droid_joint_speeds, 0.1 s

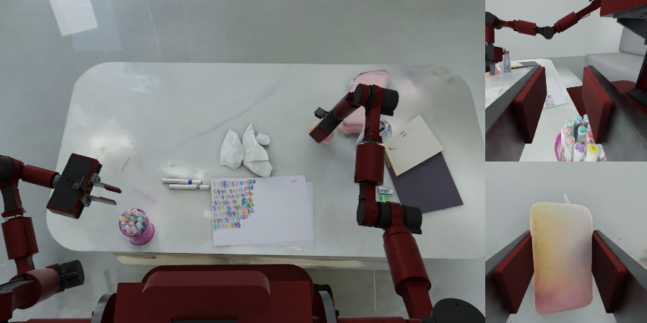R joints 152 -87 -82 -39 7 92 -55, 670 -303 52, 18 20 -96, 75 -67 0, 38. L joints -107 -84 75 -90 -102 119 70, 381 290 216, -27 -96 0, -96 27 -1, 28. Camera -40 -41 1319, 43 -1 -90, -1 -100 0

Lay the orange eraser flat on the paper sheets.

[-0.15, -0.12, -0.05, -0.73, -0.02, 0.53, 0.17, 0.70, 0.00, 0.00, 0.00, 0.00, 0.00, 0.00, 0.00, 0.71]
